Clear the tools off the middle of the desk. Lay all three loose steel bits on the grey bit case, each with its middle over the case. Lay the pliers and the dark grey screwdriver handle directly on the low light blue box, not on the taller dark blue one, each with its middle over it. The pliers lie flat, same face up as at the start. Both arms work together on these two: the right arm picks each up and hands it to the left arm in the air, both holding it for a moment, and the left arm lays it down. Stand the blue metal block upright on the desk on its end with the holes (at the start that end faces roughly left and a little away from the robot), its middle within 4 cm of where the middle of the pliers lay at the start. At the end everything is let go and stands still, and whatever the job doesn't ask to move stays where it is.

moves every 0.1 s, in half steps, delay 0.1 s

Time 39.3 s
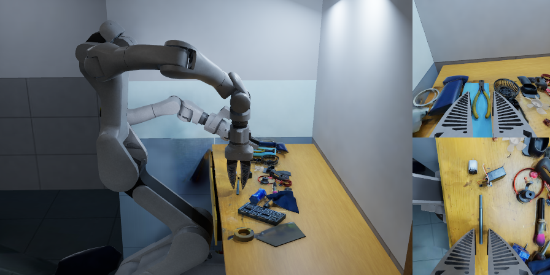C520 R528699661500600507600501491025e474578606 L555686748590541484483499402050e396658776

R498510500 L486470487
R498506502 L487480491
R500504502 L489488495
R500504502 L490492497
L490494497
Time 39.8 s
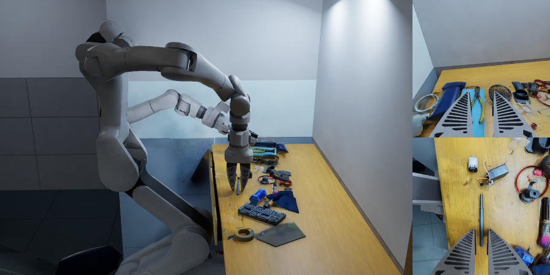C520 R528701661499600507600501491025e474579607 L552681746590541483482499402050e395658775

R500502500 L489494495
L492496497
R500502500 L492496497
L492496497
R500502502 L492496497
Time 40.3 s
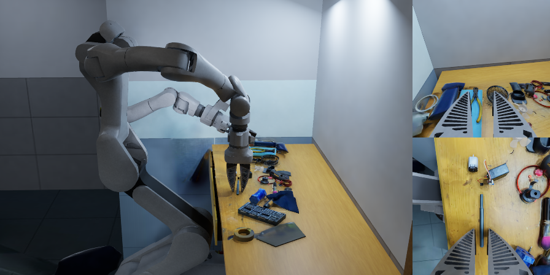C520 R528701661499600507600501491025e474579607 L551679744590541483482499402050e395658775

L494500501
L496504502
L498504502
L498504502
L498504502
hold
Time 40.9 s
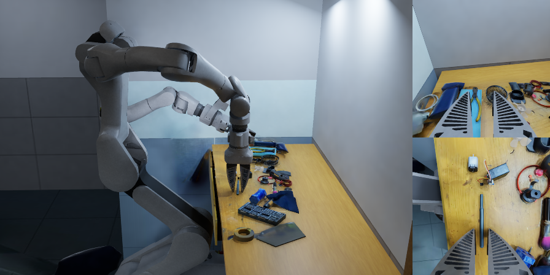C520 R528701661499600506600501491025e474580607 L550679744589542484482499402050e394658775

hold
hold
hold
R500500500498500500474
R500500500498500500474
R500500498500502500492
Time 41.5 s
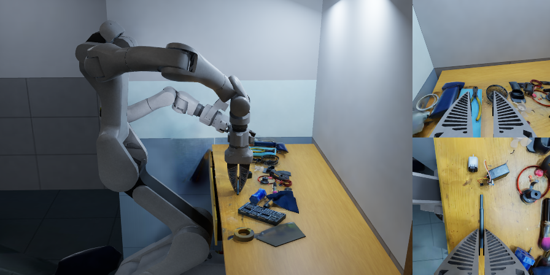C520 R528701661500600506600501491008e474580607 L550679744589542484482499402050e394658775

R500500498500502500492
R498500498500500500492
hold
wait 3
R498474502 L500500500500500500487
R498450502 L500500500500500500487
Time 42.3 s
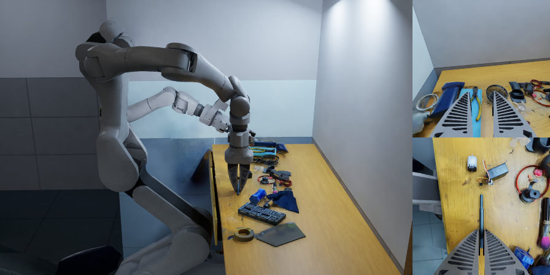C520 R527701661499600506600501491008e474578607 L550679744589542484482499402042e394658775

R508432513498490498492 L500500500500500500494
R513426527498482498492
R515440526498482496492
R518454538495474494492
R520458552495464494492
